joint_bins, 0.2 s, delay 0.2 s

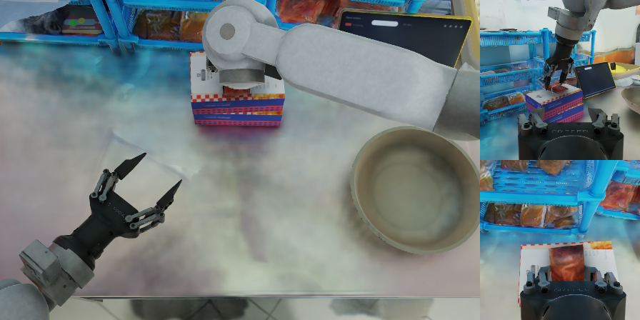R joints -155 -74 108 81 152 -20 67, 620 -7 130, 43 0 -91, 0 -100 0, 57. L joints 46 -4 44 -133 -52 -19 -22, 399 114 178, 78 -59 -21, -61 -79 -1, 75. Camera 157 -1 872, 35 -2 -94, -1 -100 2

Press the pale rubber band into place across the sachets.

128 127 128 127 128 128 127 111 128 128 128 128 128 128 128 188
